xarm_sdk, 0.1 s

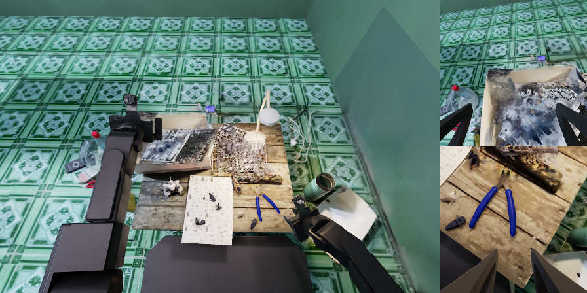R 358 -226 77, 49 29 -82, 53 -85 1, 39. L 612 279 287, 84 9 -54, 2 -99 -13, 99. Base. Camera 219 25 798, 50 0 -86, 0 -100 0
right.set_servo_cartesian([357.8, -225.9, 77.4, 179.3, -34.9, 32.1])
right.set_gripper_position(332)
left.set_servo_cartesian([612.0, 278.6, 287.3, -166.3, -56.0, -10.3])
left.set_gripper_position(841)
base.move(0.0, 0.0, 0.0)

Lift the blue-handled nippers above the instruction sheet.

right.set_servo_cartesian([360.6, -223.1, 72.3, 179.4, -35.0, 32.1])
right.set_gripper_position(330)
base.move(-0.2, 0.1, 0.0)
